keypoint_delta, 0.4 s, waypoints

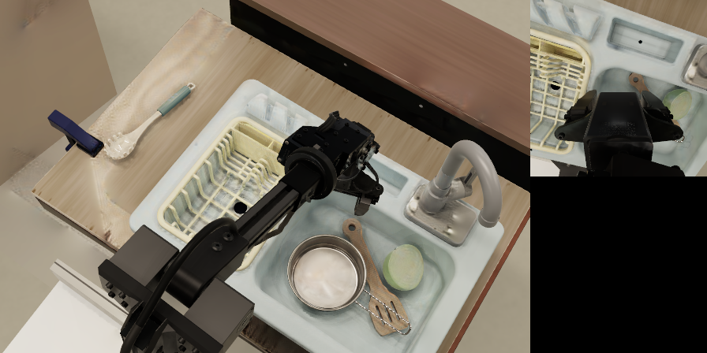R 84 745 328, 1 100 5, 96 0 -29, 55. Camera 868, 0 90 43, 100 0 0

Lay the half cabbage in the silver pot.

R589528424496501499509500515
